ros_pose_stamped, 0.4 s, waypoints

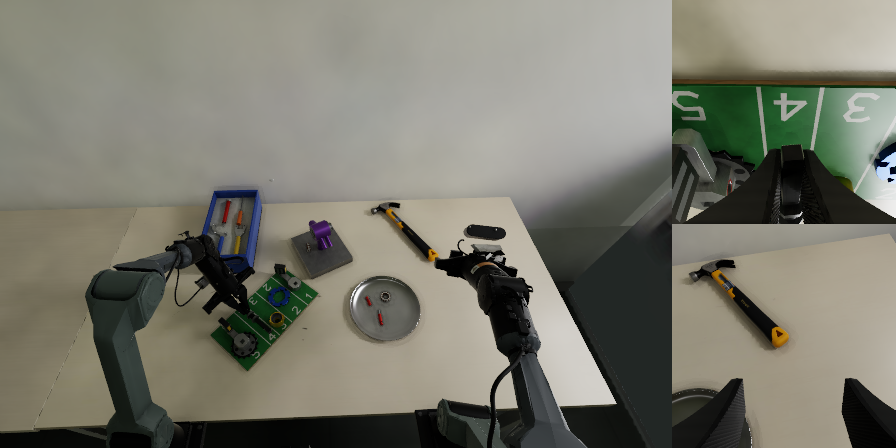R 304 -367 267, 75 -15 -64, -20 -98 -1, 56. L 312 188 42, -29 -34 -90, 75 -66 0, 11. Camera -111 -55 895, 64 -2 -77, -4 -100 0
right_pose: {position: {x: 0.3035, y: -0.3671, z: 0.2669}, orientation: {x: 0.902, y: -0.092, z: 0.420, w: 0.039}}
right_gripper: {position: 0.0559}
left_pose: {position: {x: 0.3118, y: 0.1883, z: 0.0418}, orientation: {x: 0.887, y: 0.402, z: -0.208, w: 0.095}}
left_gripper: {position: 0.0106}

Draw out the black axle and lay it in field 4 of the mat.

right_pose: {position: {x: 0.3034, y: -0.3672, z: 0.2668}, orientation: {x: 0.902, y: -0.092, z: 0.419, w: 0.039}}
right_gripper: {position: 0.0558}
left_pose: {position: {x: 0.3111, y: 0.1874, z: 0.0291}, orientation: {x: 0.887, y: 0.401, z: -0.208, w: 0.095}}
left_gripper: {position: 0.0000}
